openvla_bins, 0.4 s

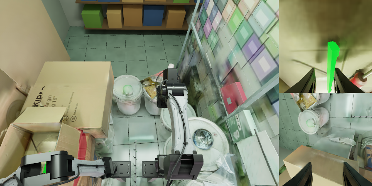R 108 30 783, -10 15 98, 1 99 -15, 43. L -484 421 763, -2 20 98, -100 0 -2, 28. Camera 1041, 2 -54 -84

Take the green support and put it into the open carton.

128 128 128 128 128 128 114 127 127 126 127 128 128 76
